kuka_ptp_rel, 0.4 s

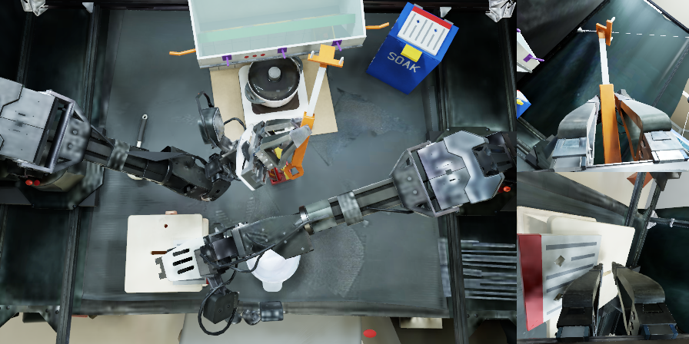R joints 18 39 -26 -2 29 -89, -212 186 128, -22 69 -69, -23 65 72, 10. L joints -11 23 26 -30 -90 -28, 8 -57 305, 37 -74 56, -75 12 65, 17. Camera -177 14 870, 20 0 -98, 2 -100 0

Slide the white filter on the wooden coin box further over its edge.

R: PTP_REL {A1 -0.07, A2 -0.25, A3 0.90, A4 0.07, A5 -0.64, A6 -0.11}
R: GRIP(10.3)
L: GRIP(0.0)
